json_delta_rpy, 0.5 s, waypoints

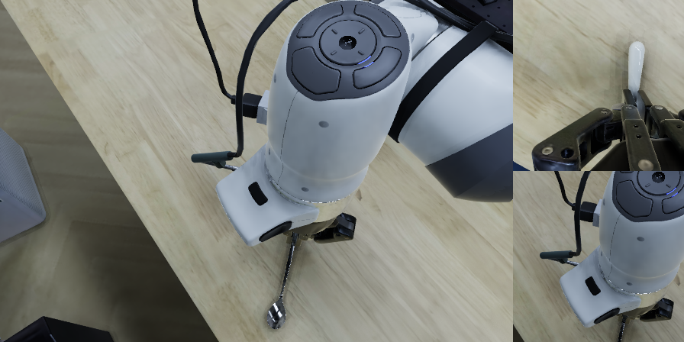R 643 -17 23, 0 1 -100, -54 84 0, 9. Camera 791 70 535, -30 -34 -89, -75 66 0

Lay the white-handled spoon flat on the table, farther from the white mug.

{"arm": {"position": {"x": -43.4, "y": 94.5, "z": 44.8}, "rotation": {"roll": -0.2, "pitch": 0.2, "yaw": -6.1}, "grip": 0.00}}
